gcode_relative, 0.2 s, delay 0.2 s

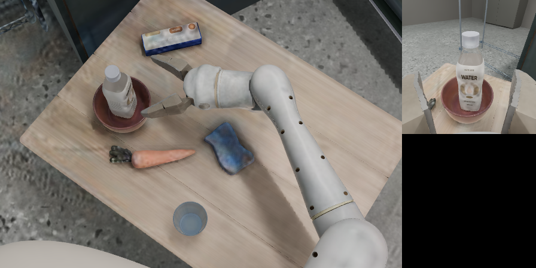R 605 212 185, -14 97 -20, 99 14 0, 100. Camera 158 -51 1311, 31 10 -94, 30 -96 0

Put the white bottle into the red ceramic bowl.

M2
